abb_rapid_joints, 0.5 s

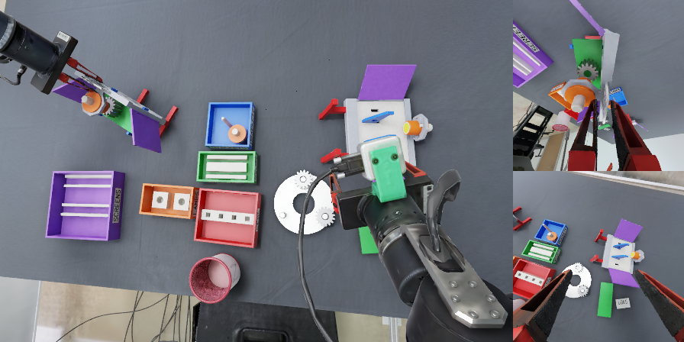R joints 38 105 -21 -44 -79 76, 346 -287 244, 63 13 -77, 21 -98 1, 84. L joints -42 152 -112 -14 85 -98, 540 213 210, -10 -24 -97, 85 -52 4, 17. Camera 297 -210 676, 13 19 -97, 1 -98 -19
T_ROB_R: MoveAbsJ [37.6,104.8,-20.8,-44.4,-78.8,75.9], vmax, fine, tool0;
T_ROB_R: g_MoveTo 84.2;
T_ROB_L: MoveAbsJ [-41.5,151.6,-112.3,-13.5,84.9,-97.9], vmax, fine, tool0;
T_ROB_L: g_MoveTo 17.2;

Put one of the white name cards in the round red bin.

T_ROB_L: MoveAbsJ [-41.6,151.7,-112.2,-13.0,84.8,-98.0], vmax, fine, tool0;
T_ROB_L: g_MoveTo 0.0;
